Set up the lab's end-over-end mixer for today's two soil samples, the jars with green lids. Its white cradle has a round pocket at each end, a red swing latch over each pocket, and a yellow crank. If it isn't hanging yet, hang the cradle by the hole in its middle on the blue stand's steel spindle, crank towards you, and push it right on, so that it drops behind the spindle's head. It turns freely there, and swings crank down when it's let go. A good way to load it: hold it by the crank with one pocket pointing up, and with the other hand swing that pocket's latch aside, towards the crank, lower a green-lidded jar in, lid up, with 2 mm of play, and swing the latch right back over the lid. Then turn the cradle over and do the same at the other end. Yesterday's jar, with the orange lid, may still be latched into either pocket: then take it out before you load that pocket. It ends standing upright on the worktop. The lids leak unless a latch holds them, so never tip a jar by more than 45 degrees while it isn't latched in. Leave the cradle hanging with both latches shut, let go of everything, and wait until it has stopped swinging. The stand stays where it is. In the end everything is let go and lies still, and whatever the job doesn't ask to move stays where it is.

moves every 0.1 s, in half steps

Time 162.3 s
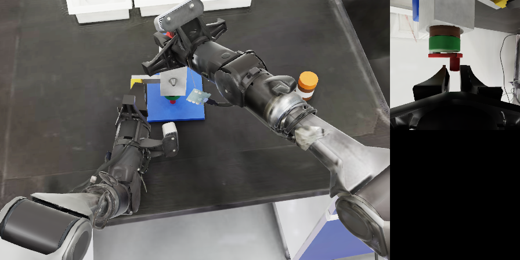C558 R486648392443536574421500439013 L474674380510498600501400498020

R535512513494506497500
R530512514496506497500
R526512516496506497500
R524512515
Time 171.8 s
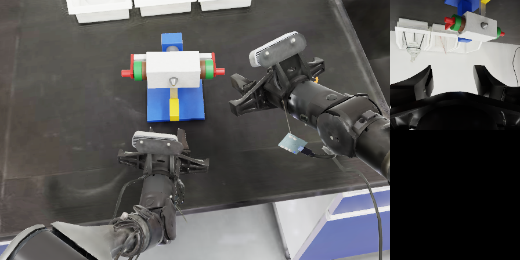C558 R525644366455546576414500449053 L487682359509529595401495512043

L435454412507542495500
L434456408506542489500
L458476440503526490500
L480498471499512494500
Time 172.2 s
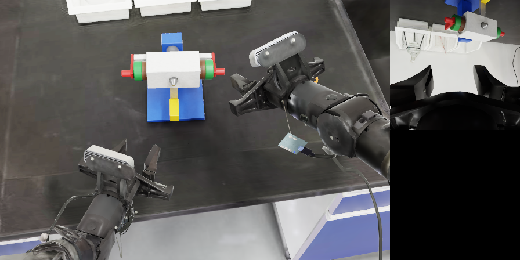C558 R525644366455546576414500449053 L478673347530524592405498531043

L493514493
L488520500496496497500
L486524500494494497500
L484524502494494497500
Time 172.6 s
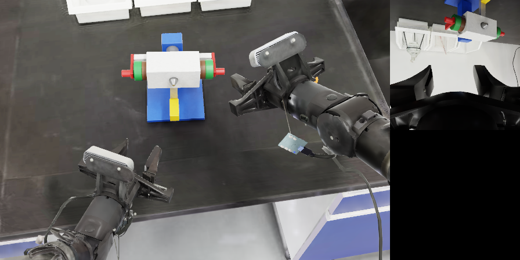C558 R525644366455546576414500449053 L479672346533523592406498534043

L488522502496494497500
L492518503
L494512501
L496506501
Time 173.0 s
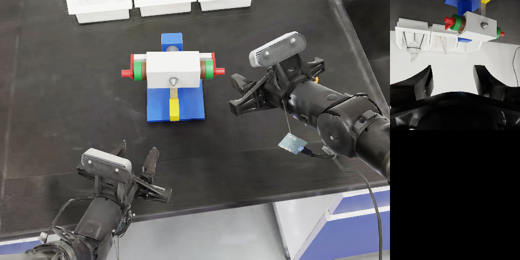C558 R525644366455546576414500449053 L477674346531524592405499532043

hold
hold
hold
hold
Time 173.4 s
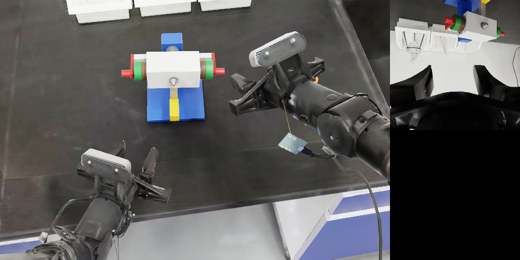C558 R525644366455546576414500449053 L477675346530524592405499531043

hold
hold
hold
hold
